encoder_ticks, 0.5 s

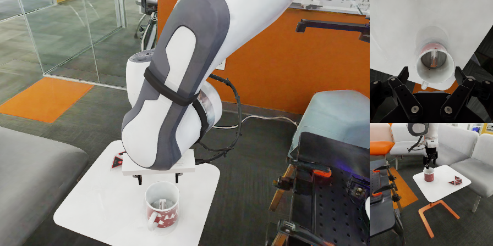R joints 30 40 -18 -127 31 161 46, 511 64 127, -2 -2 -100, -88 -48 3, 87. Camera 312 412 632, 29 -73 -61, -91 -40 5
2392,2500,1839,604,2399,3878,2570,87

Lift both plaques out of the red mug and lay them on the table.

2388,2467,1859,558,2419,3913,2556,88
